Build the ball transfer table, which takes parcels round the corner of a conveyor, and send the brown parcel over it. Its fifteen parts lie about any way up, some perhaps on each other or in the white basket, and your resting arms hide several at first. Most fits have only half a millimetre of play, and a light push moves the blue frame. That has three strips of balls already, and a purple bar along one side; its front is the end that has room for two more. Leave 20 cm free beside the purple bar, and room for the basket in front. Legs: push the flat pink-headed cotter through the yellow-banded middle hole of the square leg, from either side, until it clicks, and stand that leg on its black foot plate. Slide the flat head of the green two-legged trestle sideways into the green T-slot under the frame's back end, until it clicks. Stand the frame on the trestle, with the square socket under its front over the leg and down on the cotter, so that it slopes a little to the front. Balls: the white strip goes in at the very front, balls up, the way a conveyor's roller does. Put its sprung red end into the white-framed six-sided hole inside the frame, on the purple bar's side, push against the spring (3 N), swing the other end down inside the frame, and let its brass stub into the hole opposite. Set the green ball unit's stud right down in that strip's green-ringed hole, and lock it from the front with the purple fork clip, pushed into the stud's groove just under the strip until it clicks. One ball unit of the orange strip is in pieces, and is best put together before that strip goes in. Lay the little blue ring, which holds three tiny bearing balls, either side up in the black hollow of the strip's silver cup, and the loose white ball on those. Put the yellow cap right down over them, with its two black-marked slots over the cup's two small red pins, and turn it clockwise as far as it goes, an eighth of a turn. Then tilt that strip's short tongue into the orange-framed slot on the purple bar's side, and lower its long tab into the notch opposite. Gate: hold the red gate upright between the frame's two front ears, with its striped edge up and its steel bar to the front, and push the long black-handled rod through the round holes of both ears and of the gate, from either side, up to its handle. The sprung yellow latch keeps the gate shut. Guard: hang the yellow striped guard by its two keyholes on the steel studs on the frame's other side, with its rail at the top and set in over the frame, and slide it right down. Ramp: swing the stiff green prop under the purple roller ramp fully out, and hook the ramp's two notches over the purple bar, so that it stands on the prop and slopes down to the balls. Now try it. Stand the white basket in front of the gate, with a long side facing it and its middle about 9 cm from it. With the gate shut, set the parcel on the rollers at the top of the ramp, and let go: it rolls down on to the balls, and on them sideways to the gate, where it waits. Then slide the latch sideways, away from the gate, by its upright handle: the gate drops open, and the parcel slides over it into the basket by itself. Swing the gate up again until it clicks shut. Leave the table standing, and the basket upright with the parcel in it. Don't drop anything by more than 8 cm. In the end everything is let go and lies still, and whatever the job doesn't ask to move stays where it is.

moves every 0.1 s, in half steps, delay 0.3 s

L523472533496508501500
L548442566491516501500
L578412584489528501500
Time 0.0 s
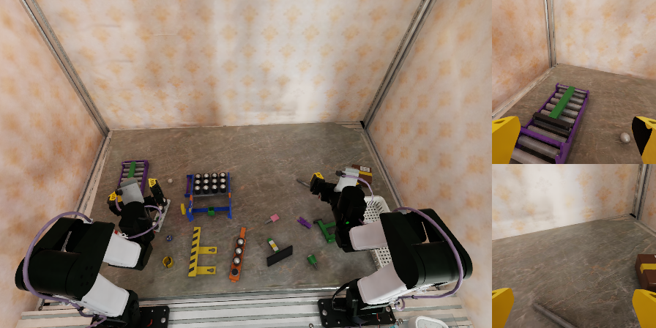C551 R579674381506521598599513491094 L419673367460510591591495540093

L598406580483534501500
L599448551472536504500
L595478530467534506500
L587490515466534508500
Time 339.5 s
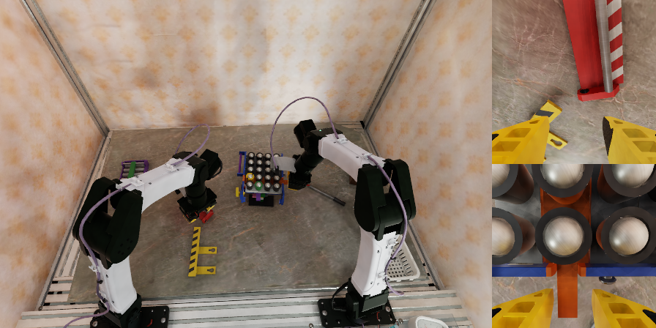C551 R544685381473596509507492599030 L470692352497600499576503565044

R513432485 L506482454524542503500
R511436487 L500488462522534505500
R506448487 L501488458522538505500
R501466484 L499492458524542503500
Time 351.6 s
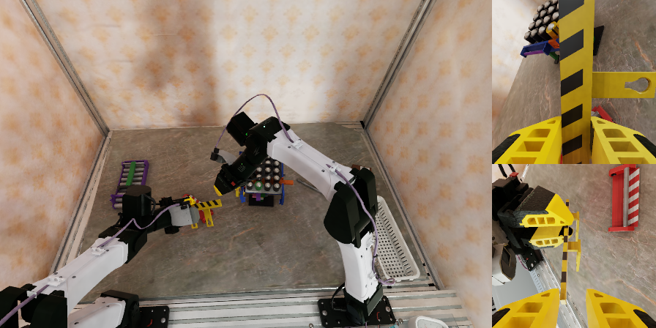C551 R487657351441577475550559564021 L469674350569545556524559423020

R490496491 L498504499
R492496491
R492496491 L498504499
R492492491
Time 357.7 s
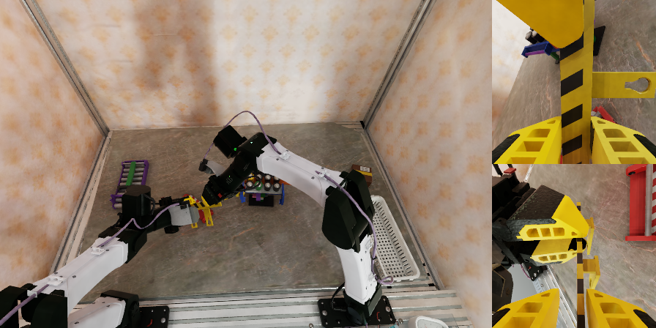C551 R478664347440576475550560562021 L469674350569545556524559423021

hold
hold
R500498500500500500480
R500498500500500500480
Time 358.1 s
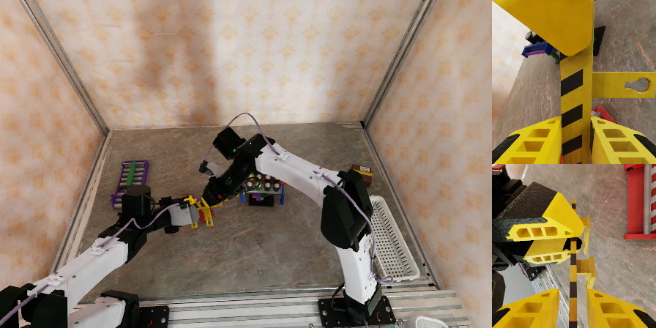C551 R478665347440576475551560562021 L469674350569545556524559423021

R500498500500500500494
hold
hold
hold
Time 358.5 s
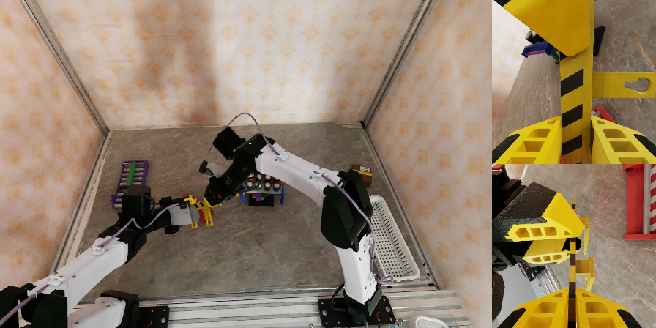C551 R478665347440576475551560562005 L469674350569545556524559423021

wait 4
L503502499500500500514
L503504499498500499513
L496500492497500501512
L489496488
L481490481
L478482476
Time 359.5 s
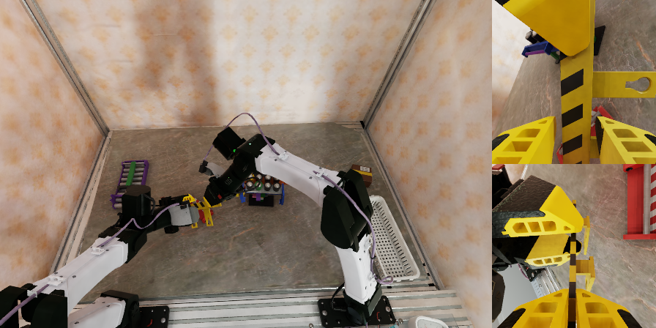C551 R478665347440576475551560562005 L469674350569546556525559423033

L489482475
L496486473499506497500
L498488474499508497500
L495486477499508497500
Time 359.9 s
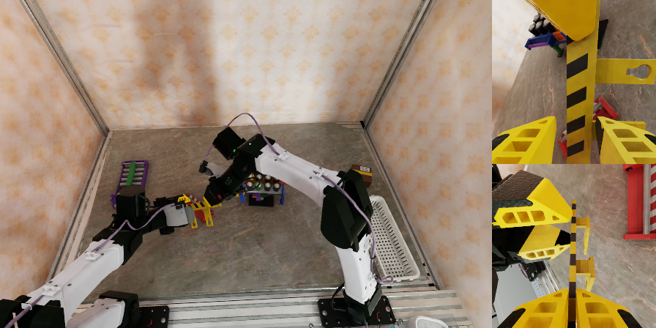C551 R478665347440576475551560562005 L465673349566547559527559424033

L495486477499508496500
L497486476499508496500
L500484475499510496500
L503484478499510496500
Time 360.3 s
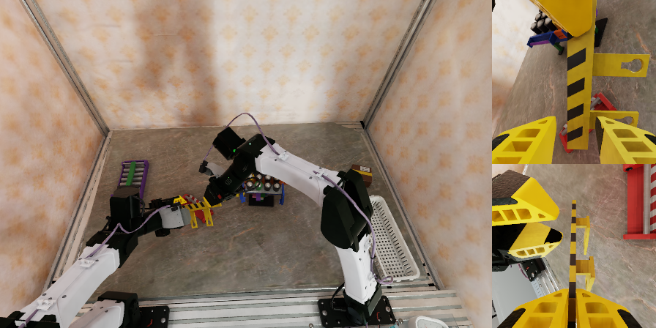C551 R478665347440576475551560562005 L462672347565547559527558423033

L505488483499510497500
L509490486501508496500
L511490487501508496500
L510490488501508496500
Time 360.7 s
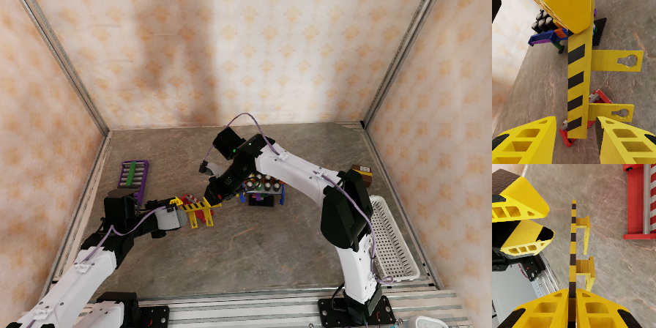C551 R478665347440576475551560562005 L460671345566547559527558423033

L510492488501508496500
L507494490501506498500
L504494493
L503496497
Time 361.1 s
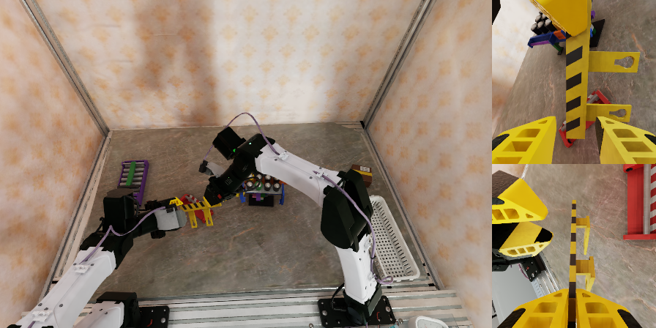C551 R478665347440576475551560562005 L461671345567547557526558423033

hold
hold
hold
hold
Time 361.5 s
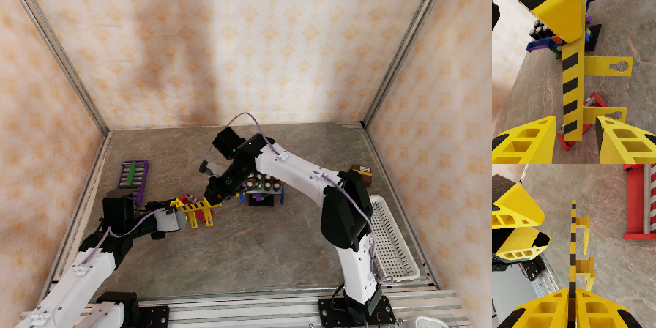C551 R478665347440576475551560562005 L461670344568546557525558422033

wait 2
R510464526514508496496
R521428553526516491496
R536414570538526487496
R553424576541532484496
R572446571538540479496
R584434573543544482496
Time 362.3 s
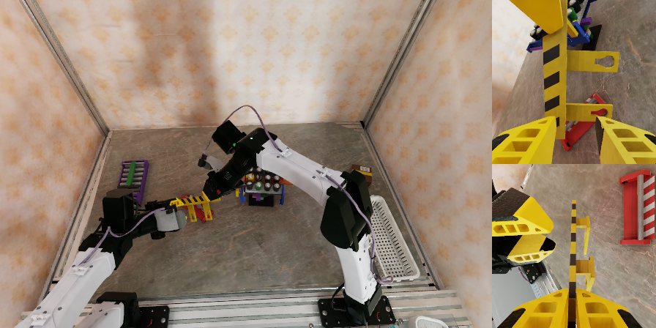C551 R478658350439577482552556565005 L461670344568546557525558423033

R586422578550546487496
R586420578554546490496
R586440580551548491496
R584460586549550491496
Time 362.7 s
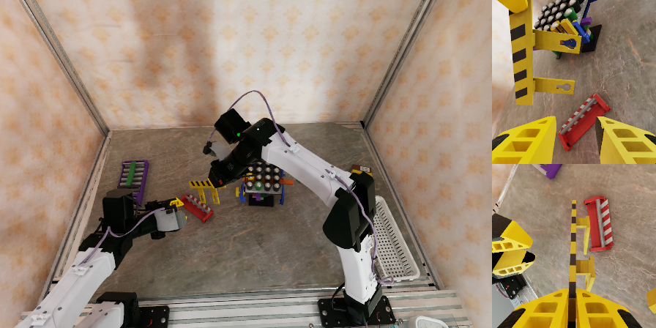C551 R484653359447585502565540565005 L461670344568546557525558423033

R583468587551552493496
R586462586554552496496
R589454583557554499496
R590446581560554502496
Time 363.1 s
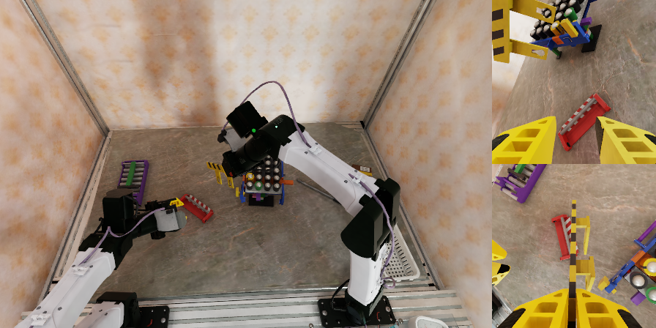C551 R494648366455585526578523559005 L461670344568546557525558423033

R593450578561556505496
R596456573561556505496
R601466566561558507496
R605468561560558509496
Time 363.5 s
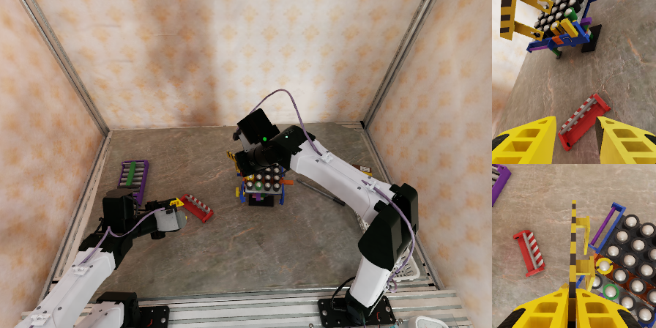C551 R505650373467581548588508546005 L461670344568546557525558423033

R604474548560558511496
R605480540558556510496
R597484533550550508496
R591490525545546510496
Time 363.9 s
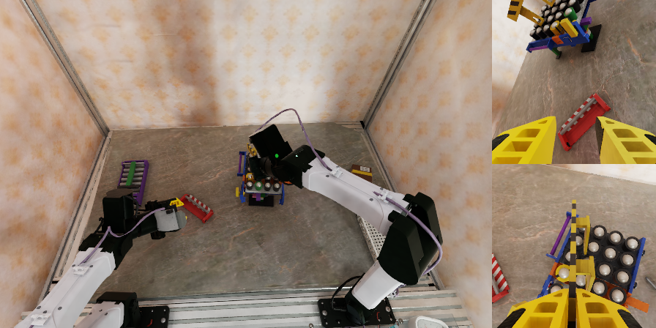C551 R517654378480571567596499529005 L461670344568546557525558422033

R598506515540546506496
R609520507539550504496
R609516507532550500496
R603528508523546495496
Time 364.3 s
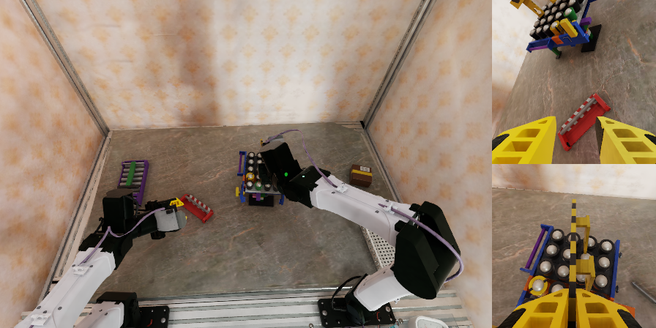C551 R524657379486558580599500517005 L461670344568546557525558422033

R594538507515542492496
R589538505509538490496
R585546504506536487496
R583552503502534486496
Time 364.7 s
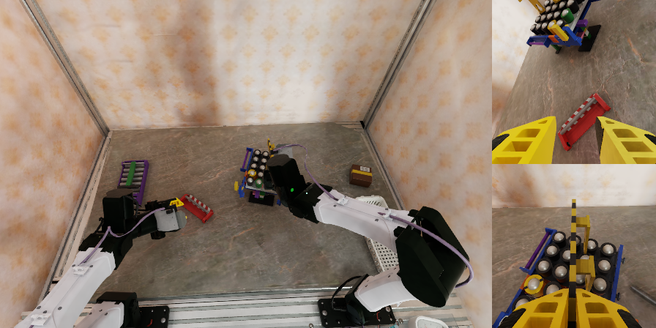C551 R528660379489546588599505510005 L461670344568546557525558423033

R583558503501532484496
R581564503497532482496
R580568500493530481496
R573568496490528478496
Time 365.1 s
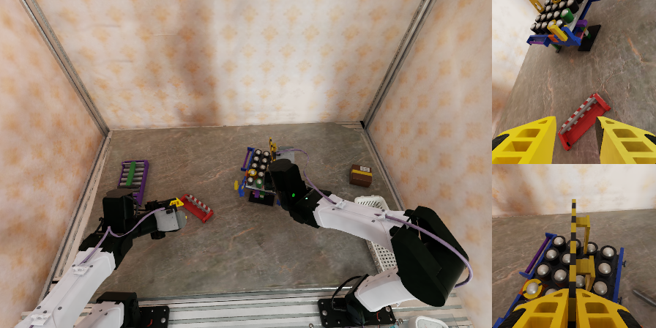C551 R529661380489542590599508508005 L461670344568546557525558423033

R566566492488526479496
R561566488486526477496
R559566485486524479496
R559566485486524479496
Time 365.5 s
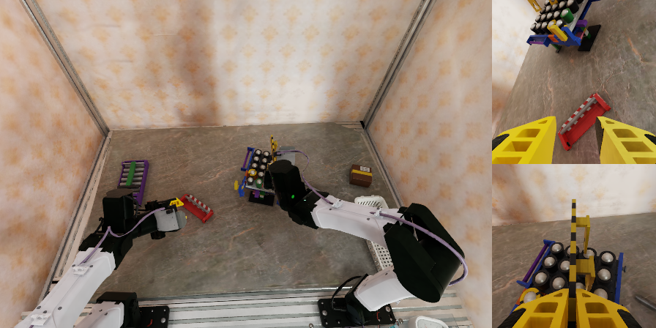C551 R529661382491538592599510506005 L461670344568546557525558423033

R560566483484522478496
R554566483484520478496
R554566483484518478496
R554566483482518477496
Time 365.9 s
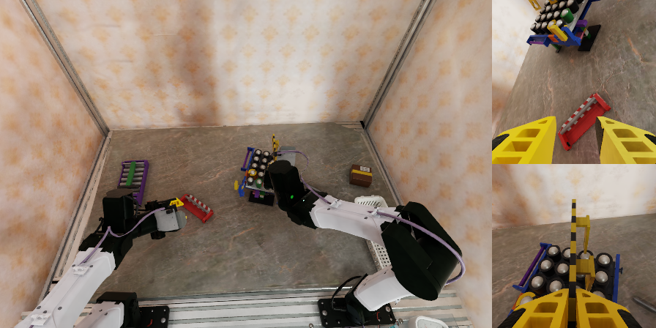C551 R530661382493537593599510503005 L461670344568546557525558423033

R552564483482516477496
R550564482482516477496
R548564482482514477496
R544564480481512479496
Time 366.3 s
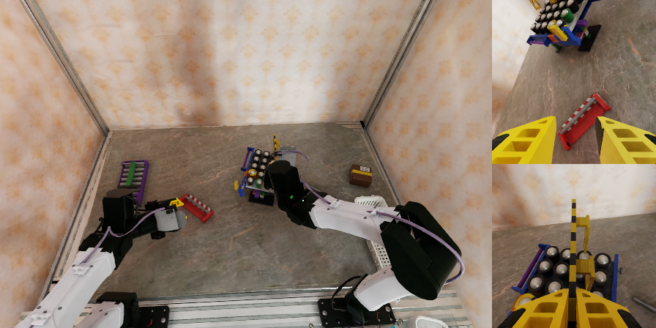C551 R530661383495536593600510501005 L461670344568546557525558423033

R542562480482510477496
R542562482482510477496
R542562482480510477496
R542562482480510477496
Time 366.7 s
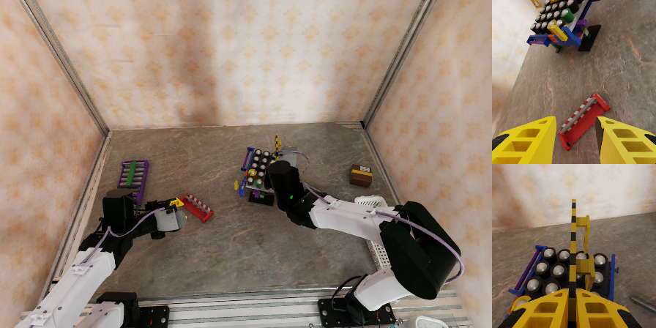C551 R531661383497536593599511500005 L461670344568546557525558423033

R542562482480510477496
R542562482480510477496
R542562482480510477496
R542562482480508477496
R542562482480508477496
R542562482480508477496
R500500500500500500496
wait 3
R503490499
R503478499
R503462499
R503446499
R518448489497510497496
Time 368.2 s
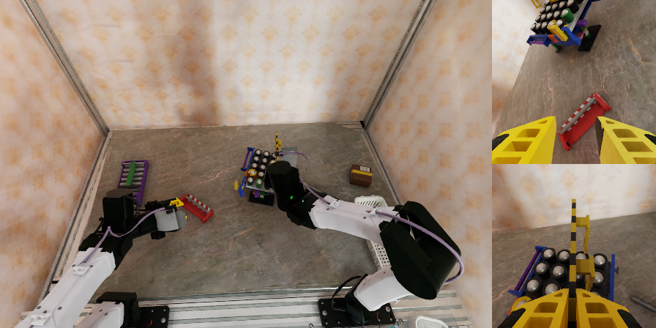C551 R531661383497536593599511499005 L461670344568546557525558423033

R534448479494520494496
R551452472493530489496
R567460467492538485496
R558478470493534489496
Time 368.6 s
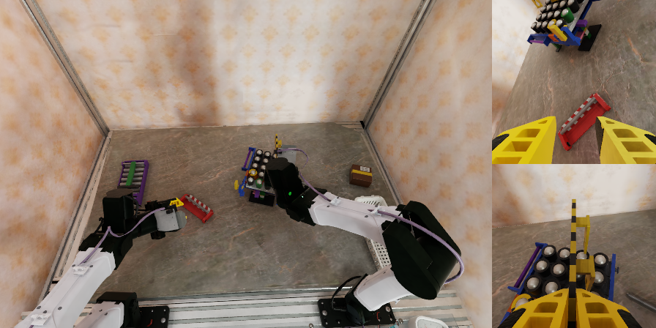C551 R531660383499541591600508497005 L461670344568546557525558423033

R541478477499528496496
R516474497512518508496
R498474514520510515496
R485484520524506518496
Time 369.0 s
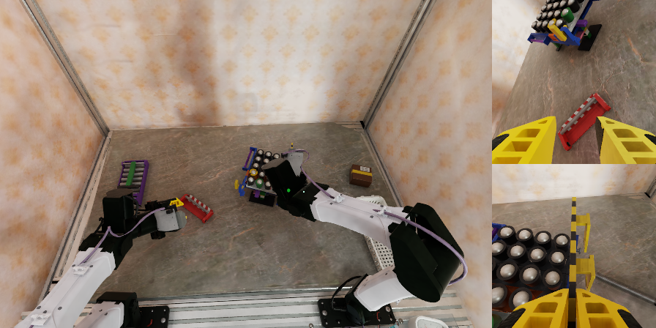C551 R544666376523552582597489480005 L461670344568546557525558423033

R483492522523504520496
R477474526527502521496
R473462531530502524496
R471456533531502527496
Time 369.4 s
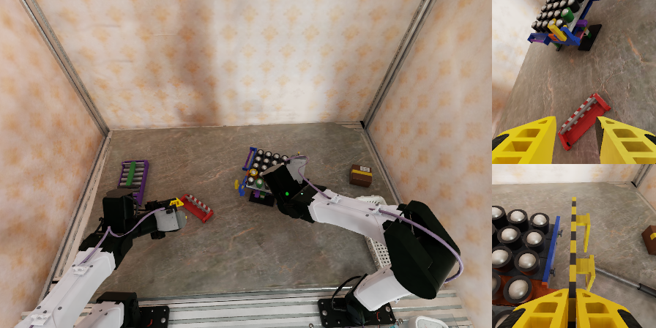C551 R546672375528554580596484477005 L461670344568546557525558423033

R471460533532502525496
R471460531530502524496
R465452531530500524496
R461442532530502524496
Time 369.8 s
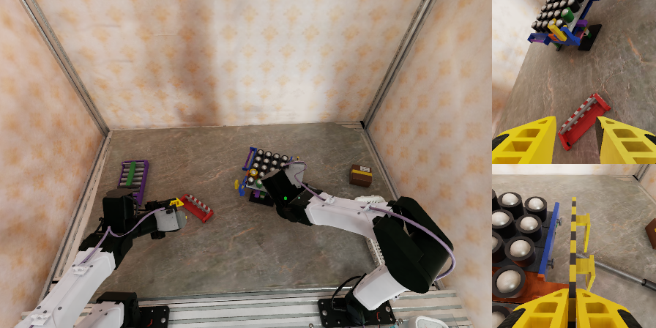C551 R546677375528554579596484477005 L461670344568546557525558423033

R456438532530500524496
R452436533530500524496
R452432533529500526496
R450428532531498527496
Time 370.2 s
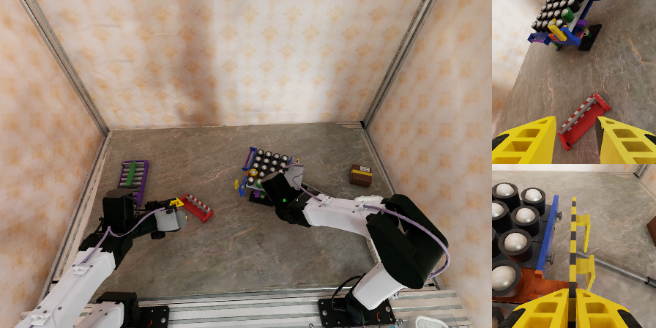C551 R547679375529554579596483476005 L461670344568546557525558423033

R450426532531498529496
R450426532531496529496
R449426534531496529496
R449426534531496529496
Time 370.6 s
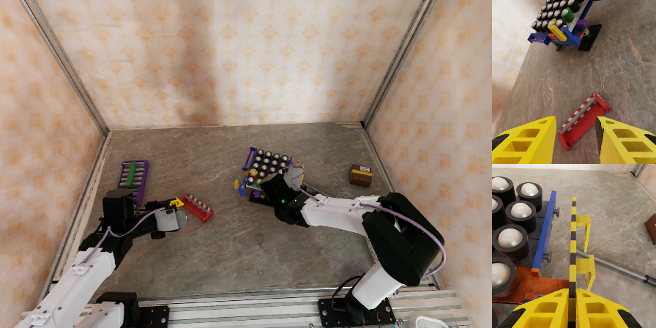C551 R547680375531554579595482475005 L461670344568546557525558423033

R452428533529496528496
R459434531528498526496
R471446526522498522496
R489466515514500515496
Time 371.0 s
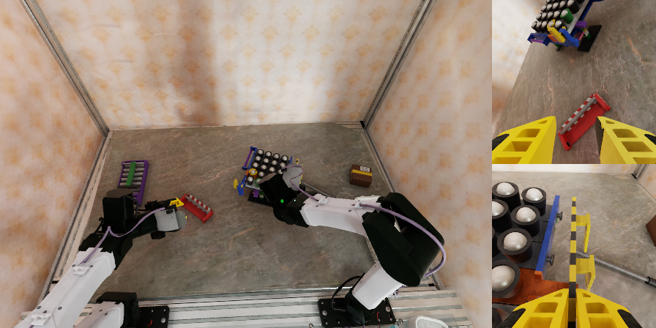C551 R545679375530552580595484475005 L461670344568546557525558423033

R500480506508500509496
R503490503505500506496
R504500501
R505508497
